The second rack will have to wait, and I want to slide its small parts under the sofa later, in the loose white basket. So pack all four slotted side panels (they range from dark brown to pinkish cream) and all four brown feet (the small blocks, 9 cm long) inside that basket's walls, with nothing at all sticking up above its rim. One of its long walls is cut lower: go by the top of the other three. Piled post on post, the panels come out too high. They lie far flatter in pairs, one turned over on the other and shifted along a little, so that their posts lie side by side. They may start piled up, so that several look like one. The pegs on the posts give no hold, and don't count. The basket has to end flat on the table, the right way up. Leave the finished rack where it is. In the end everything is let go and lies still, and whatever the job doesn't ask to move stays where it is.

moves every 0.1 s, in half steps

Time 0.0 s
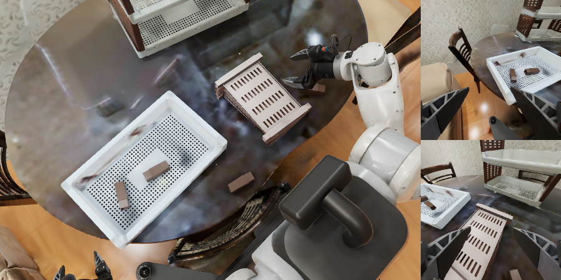C568 R555751409426559532540500592079e617738315 L413752267470560574592498539080e506741214

L499504507e499500502
L499518528500500497500e495502506
L500536558498502493500e488504514
L505554586496504489500e482506521
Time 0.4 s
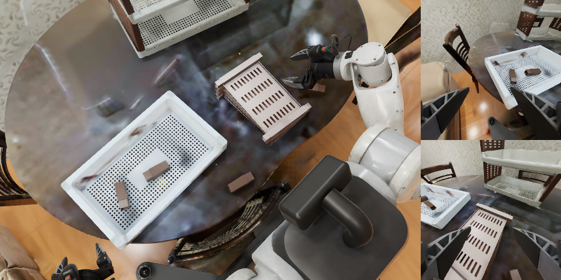C568 R555751409426559532540500592079e617738315 L413757275472562573592496539080e505741216

L510566604492504488500e479506527
L521576616488506489500e478506528
L534580620484508491500e477506530
L543582615481510491500e477504530
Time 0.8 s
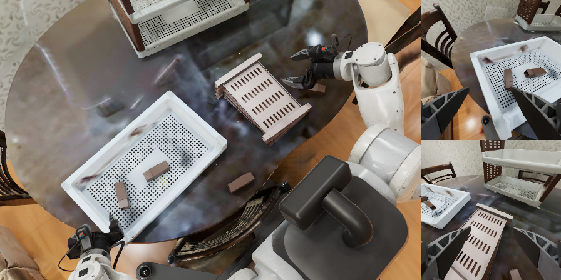C568 R555751409426559532540500592079e617738315 L417772297478570568593494536080e501742221

L550576604480512496500e477504530
L549568587479512500500e479502527
L546558569480510501500e483502522
L536542550485508502500e487500518
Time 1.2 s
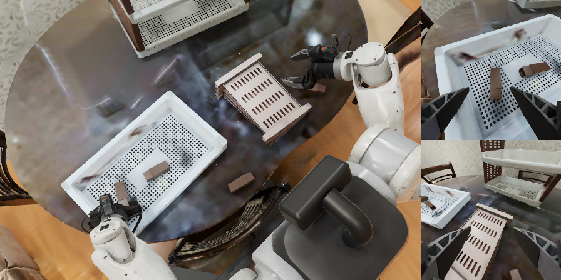C568 R555751409426559532540500592079e617738315 L426784313482579559595499531080e497743226

L523526528490506502500e491500511
L508512509e496500505
L500506500
hold
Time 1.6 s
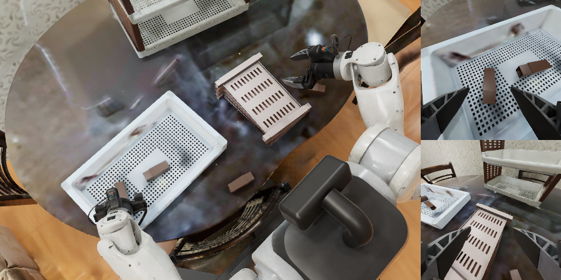C568 R555751409426559532540500592079e617738315 L428787316483581557596500529080e497743227

hold
hold
L499512502500498500468
L499522504500498500468
L498528509498500499480
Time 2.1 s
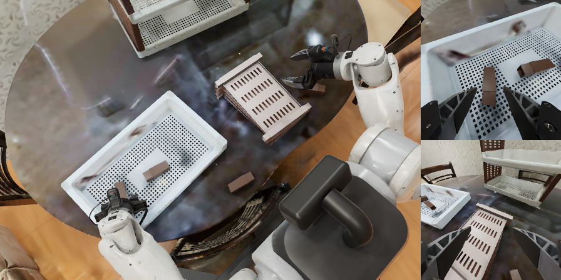C568 R555751409426559532540500592079e617738315 L428789316483581556596500529050e498743228

L496526510
L497522513e510506528
L497522513e515506529
L498514511
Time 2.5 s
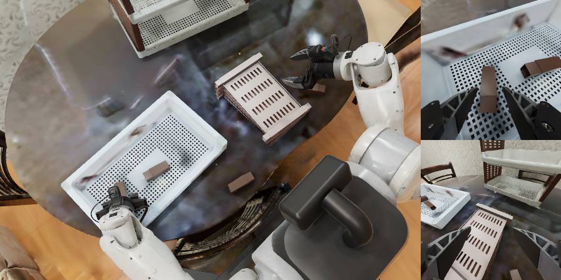C568 R555751409426559532540500592079e617738315 L428794318483581556596500529048e499744232

L496510507
L496508507
L498506506502498501460
L500504503502500501460
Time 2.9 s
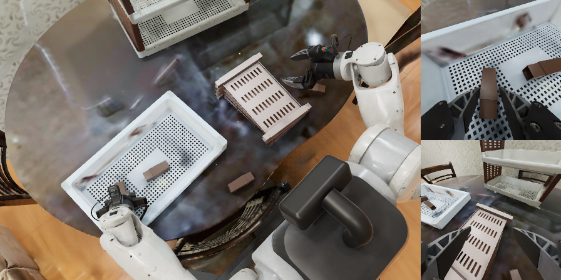C568 R555751409426559532540500592079e617738315 L427795320482581556596500529033e499744234

L501502498500500500465
L501502496498500499470e509502511
L501494496498500499470e509502511
L500486500501498498470
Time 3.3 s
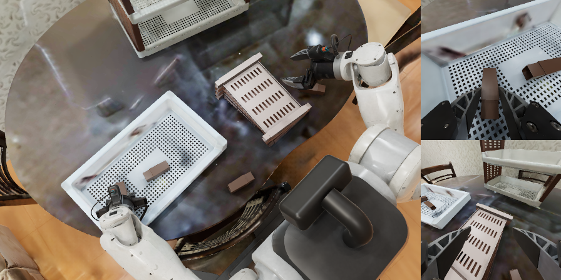C568 R555751409426559532540500592079e617738315 L427795320483581556596500529030e500744235

L500478500
L499474502
L498472499
L498472499
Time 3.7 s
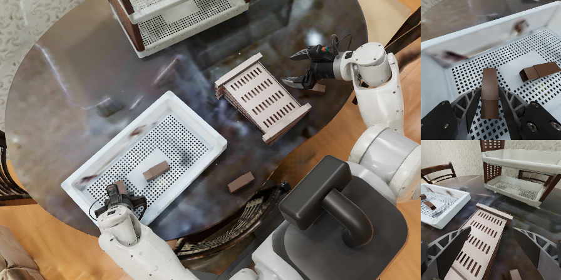C568 R555751409426559532540500592079e617738315 L427791319483581556595499530030e500744235

L499472502e507502514
L499474502e508502518
L498478506
L496488502
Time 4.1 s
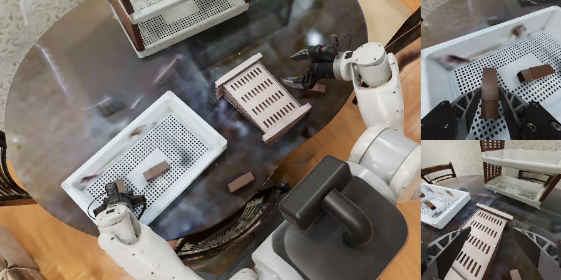C568 R555751409426559532540500592079e617738315 L427788319483581556596500530030e500745236

L499494502
L499494502
L499494502
L497494500
L499496502
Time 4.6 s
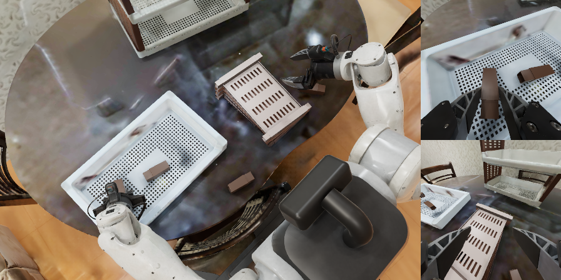C568 R555751409426559532540500592079e617738315 L427787319483581556595500530030e500745237

hold
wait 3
L508498512500506500490e496500502
L532494549503520500490e488498511
L567494590506538500490e477496520
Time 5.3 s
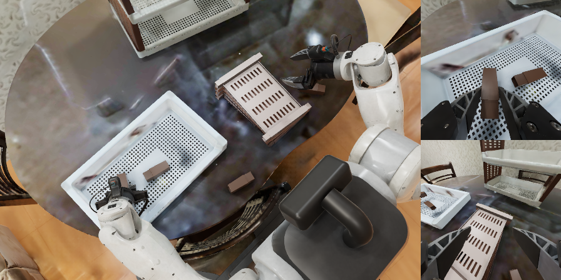C568 R555751409426559532540500592079e617738315 L431785326488580559598500520030e498744239

L602496618507554498490e469494529
L629498626506564500490e463490537
L644500615504570501490e457486540
L654510592500574503490e457484540
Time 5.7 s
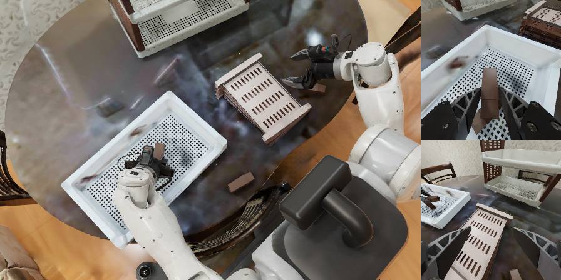C568 R555751409426559532540500592079e617738315 L454784348513576563598499481030e492743245

L646518561496572505490e457482540
L628526532492566503490e460480537
L597530510490554505490e465482531
L568528498490540505490e475484523
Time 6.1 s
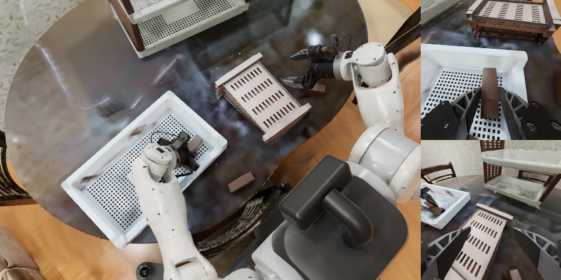C568 R555751409426559532540500592079e617738315 L482787357539579547577501436030e485739252

L539522492493524505490e484490512
L514514493496510502490e492496503
L500510494
L498506496
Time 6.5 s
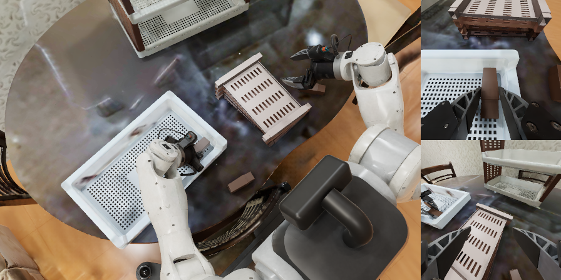C568 R555751409426559532540500592079e617738315 L486789357541581543572501430030e483738254

L498506496
L498506496
L498506496
L500506497
hold
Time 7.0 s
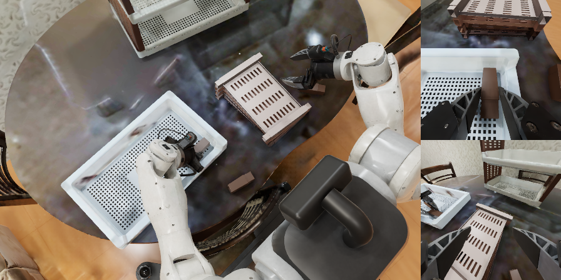C568 R555751409426559532540500592079e617738315 L486789356541581542572500430030e483738254

hold
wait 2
L502508501
L505518504
L506522505
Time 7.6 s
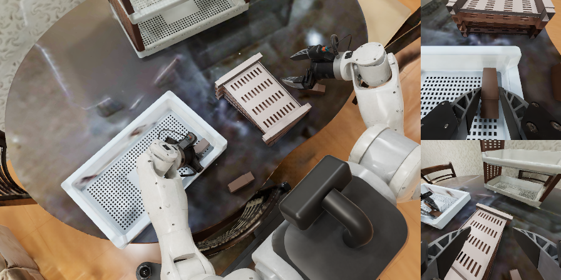C568 R555751409426559532540500592079e617738315 L486792357541581542572500430030e483738254

L509522505
L507520504
L509516505e494498500
L506510502500500500514e491496498
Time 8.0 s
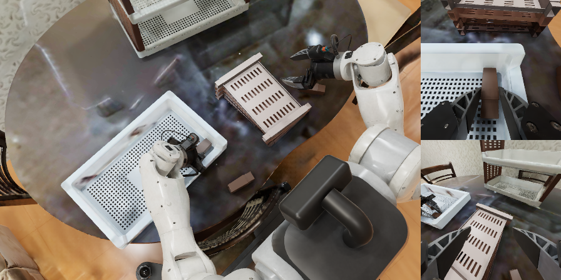C568 R555751409426559532540500592079e617738315 L487795358542580543572500430031e483738255

L498504499499500502507
L497504497499498502505
hold
L500488500
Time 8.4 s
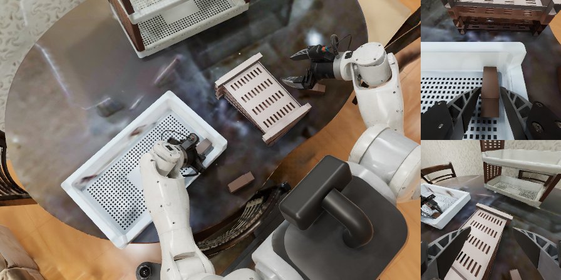C568 R555751409426559532540500592079e617738315 L487795358541581542572500431037e483738255

L500478500
L502468501
L499466502
L499466504502500501511e477490496
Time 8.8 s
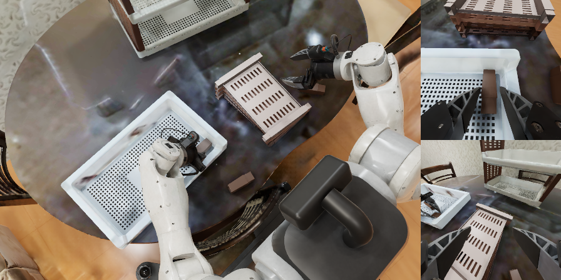C568 R555751409426559532540500592079e617738315 L487790357541581542572499431039e481737254

L499466504502500501511e476488495
L497466503502502501506
L500466503
L500478503
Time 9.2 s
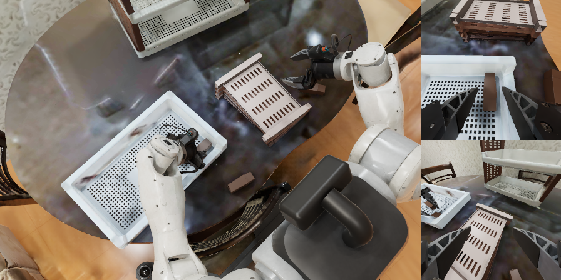C568 R555751409426559532540500592079e617738315 L487785357541581542572499430047e478735254

L500488503
L502494501
L502494501
L502494501
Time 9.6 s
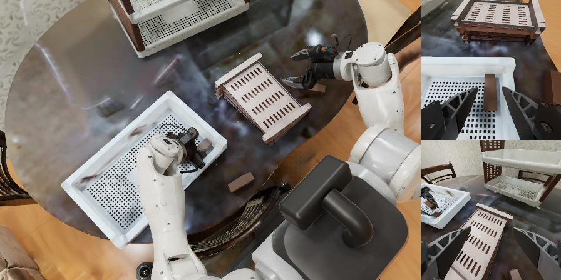C568 R555751409426559532540500592079e617738315 L487784357541581542572500430047e478735254

hold
hold
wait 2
L496502499500504503500e492494501
L482508490498512509500e468480504
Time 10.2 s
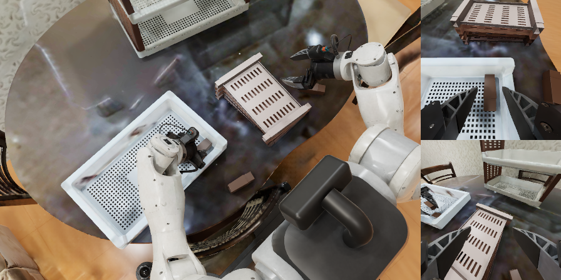C568 R555751409426559532540500592079e617738315 L487784357541581541570501429047e476734254

L457516479494522516500e438458507
L424526463487528521500e417436507
L389528448482526524500e410420503
L362522436482518524500e413414496
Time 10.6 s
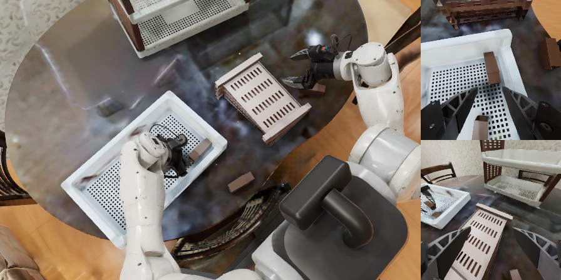C568 R555751409426559532540500592079e617738315 L476787351539588529557502418047e463724254

L355512429483510522500e427416487
L369504437486502517500e445430487
L411500457491500511500e468454491
L458500482495498506500e487480497
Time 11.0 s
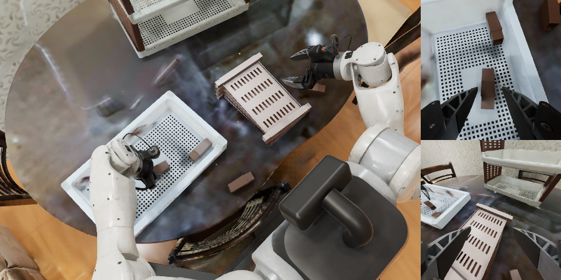C568 R555751409426559532540500592079e617738315 L452788338529594519553500415047e451710252

L488502495
L497502500
hold
L497502500
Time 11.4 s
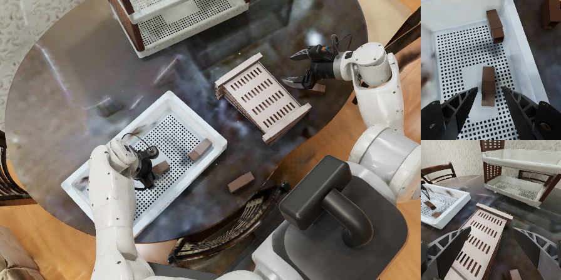C568 R555751409426559532540500592079e617738315 L451788338529594518554500416047e451710252

L497504500
hold
hold
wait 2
L503510503
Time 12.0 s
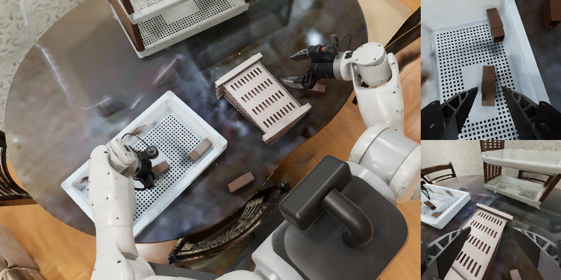C568 R555751409426559532540500592079e617738315 L451789338529594518554500416047e451710252

L503518505
L506518502
L506520500
L506520500
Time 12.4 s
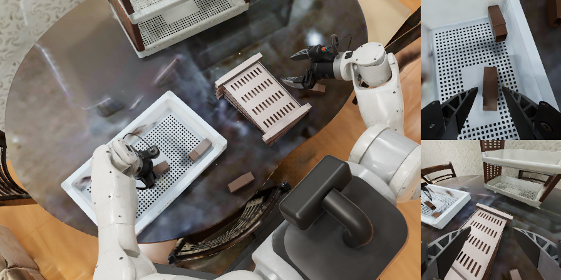C568 R555751409426559532540500592079e617738315 L451792339529594518554500416047e452711253

L507520501
L506514500
L504512498
L504514498
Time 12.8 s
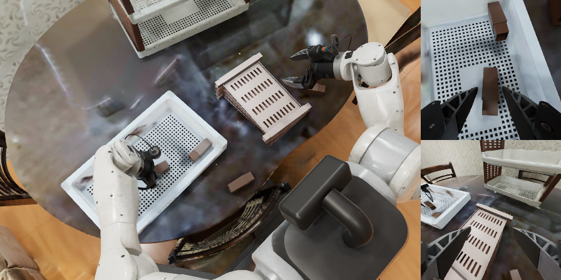C568 R555751409426559532540500592079e617738315 L452794340529594518554500416047e453712254

L504512498500502500460
L504508498500502500460
L503504497500500500466
L503504497500500500470
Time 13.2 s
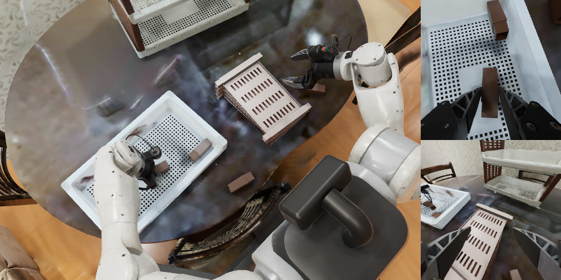C568 R555751409426559532540500592079e617738315 L452794340529594518553500415030e453712255

L503492497500500500470
L503482497500500500470
L503472500
L500466503e486478495
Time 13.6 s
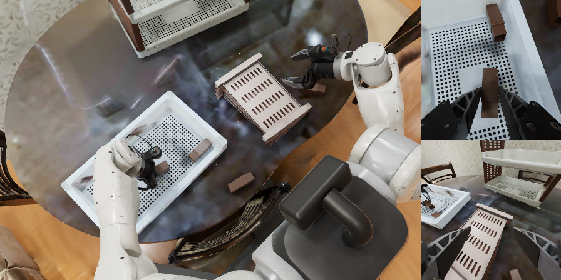C568 R555751409426559532540500592079e617738315 L453791339529594518554500416030e452711253

L500476503e489482498
L497490500
hold
hold
hold
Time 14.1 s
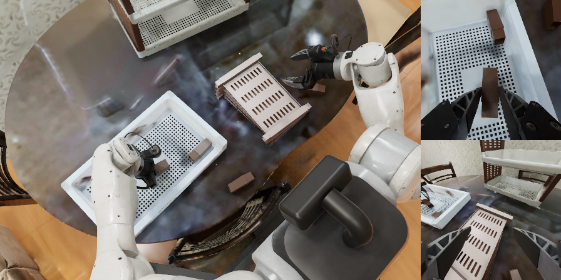C568 R555751409426559532540500592079e617738315 L452790339529594518553500416030e451709253

hold
hold
L511500515500496500490e504502511
L537502548501488498490e514510533
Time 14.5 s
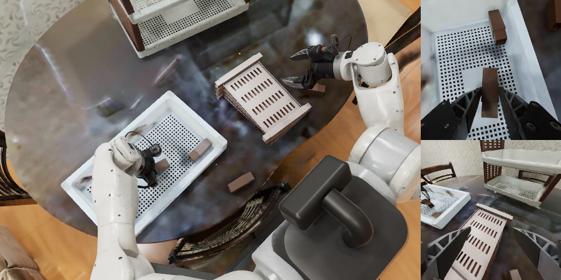C568 R555751409426559532540500592079e617738315 L454789342528594519556501417030e452710255

L574502586503482497490e528518559
L596502600501476498490e539522571
L604502593498474499490e546520572
L593502573497480497490e542516561
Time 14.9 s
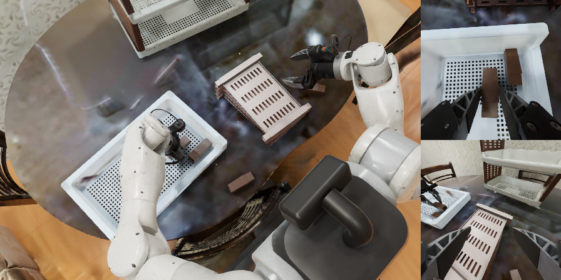C568 R555751409426559532540500592079e617738315 L472789361524594525569501427030e458713267

L561504543498488499490e530510539
L525504514498494499490e512506513
L505506497
L503504497
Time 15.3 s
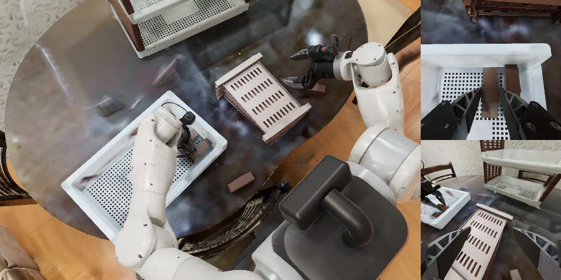C568 R555751409426559532540500592079e617738315 L477789364524594525572501430030e461714271

L501504498
L501504498
L501504498
L501504498
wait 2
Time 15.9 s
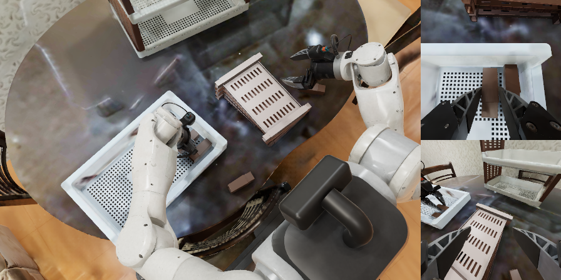C568 R555751409426559532540500592079e617738315 L477789364524594525572500430030e462714271

hold
hold
R507508501498498496468 L500504500
R516518503498496493468 L502508501
R519522506498496490480 L503512503
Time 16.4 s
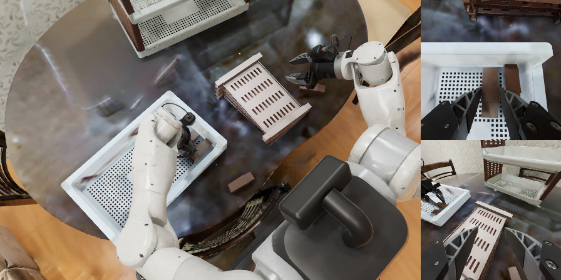C568 R557753409427561531539500592049e618737316 L477790364524594525572500430030e462714271

R519524503498496490500e535478512 L503512503
R519522503498496490500e538474512 L502512501
R524526503496496489500 L500512503
R520524504496496489500 L502512504
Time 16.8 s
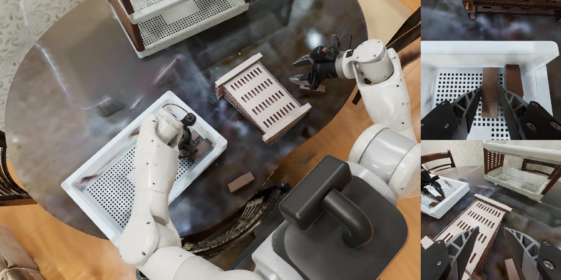C568 R561757410430566528537499593047e624733318 L478792365524594525572500430030e463715272

R519522503496496489500 L503512503
R520522504498496490500 L503514503
R520522504498496490500e528476514 L503514503
R519522503495496490500e529474515 L502510501499500502514
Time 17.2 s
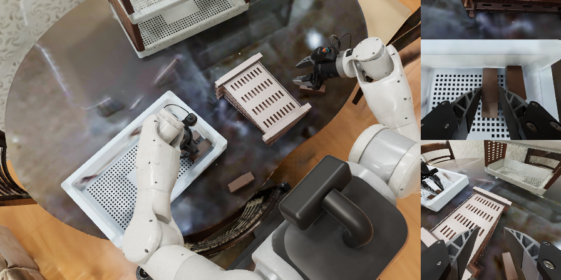C568 R563761411433570526535499594047e626731320 L478794366524594525572500430030e464716273

R523524504496496489500 L500506500499500502507
R520522504498496490500 L498504499499500502506
R519522503498496490500
R520522504498494490500 L500494500
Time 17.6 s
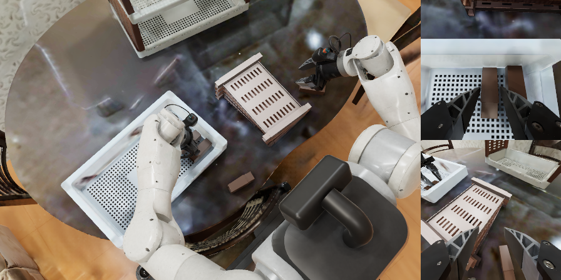C568 R568766412438575522532498595047e630727323 L479795366524594524572500430037e465715274

R520522504496494489500e521476518 L498488499
R520522504496496489500e521474518 L500482500
R522522506496496489500 L500480503
R520522504498496490500 L500482503
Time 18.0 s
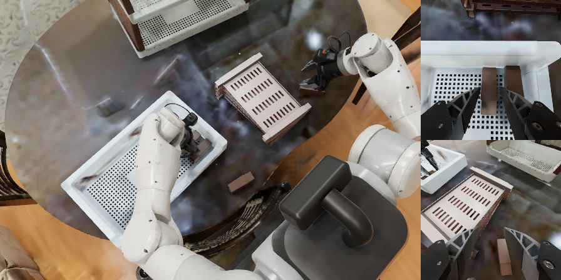C568 R572770412443580519529498596047e633724326 L478793365524594524572499431037e464715273

R519522506498496490500 L500484503
R520522504498496490500 L500486503
R520522504498496490500 L500484503
R520520504497496492500 L499484502
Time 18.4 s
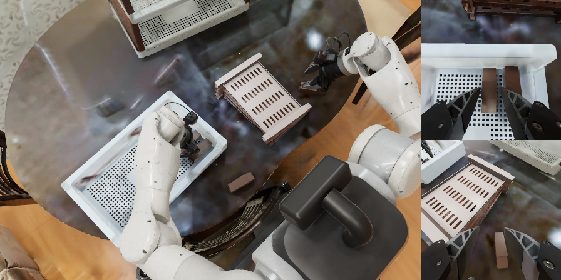C568 R575774413447583516526498597047e634721329 L478791365524594524572499430037e463714273

R519522503497496492500e513478519 L500484503
R519520506498496490500e513476519 L500484503503500500510
R522522506498496487500 L500484503503500500510
R520520507496496489500 L499484502500500500506
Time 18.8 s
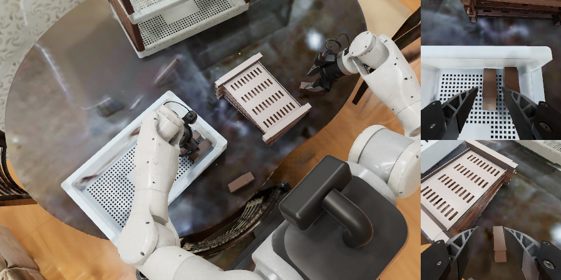C568 R579779414452587512524499597047e635718332 L478789365524594524572500431046e462714272

R519518506498496490500 L500484503
R512510505500498494500 L502488504
R510510504498498496500 L503490503
R512514505500496494500 L503488503
